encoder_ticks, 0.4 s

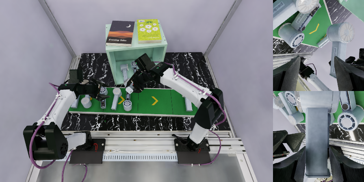R joints 43 102 94 -49 -13 76, 278 57 216, 24 53 -82, -43 -70 -57, 37. L joints 2 71 50 -39 38 -67, 274 185 183, 44 -59 -68, 68 -27 68, 57. Camera -117 8 853, 51 1 -86, 1 -100 -1
2536,3213,3119,1494,1904,2917,37,2072,2851,2617,1607,2476,1281,57

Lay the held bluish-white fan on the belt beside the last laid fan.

2503,3092,2955,1505,2042,2770,0,1957,2914,2681,1561,2339,1355,57
